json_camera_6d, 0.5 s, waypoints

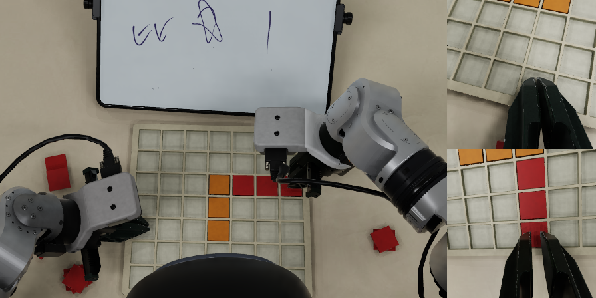R 85 35 897, -40 44 81, 6 -86 50, 8. L -98 92 883, 68 13 72, 23 90 -37, 2. Camera 864, 2 -39 -92
{"right": {"position": [0.085, 0.035, 0.897], "rotation": [-0.917, -0.246, -0.316, 0.060, -0.865, 0.499], "gripper": 0.008}, "left": {"position": [-0.098, 0.092, 0.883], "rotation": [0.697, -0.416, -0.584, 0.226, 0.901, -0.371], "gripper": 0.002}}

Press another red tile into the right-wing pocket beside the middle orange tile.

{"right": {"position": [0.112, 0.025, 0.888], "rotation": [-0.798, -0.519, -0.307, 0.354, -0.816, 0.457], "gripper": 0.017}, "left": {"position": [-0.097, 0.096, 0.884], "rotation": [0.700, -0.427, -0.573, 0.228, 0.894, -0.386], "gripper": 0.002}}
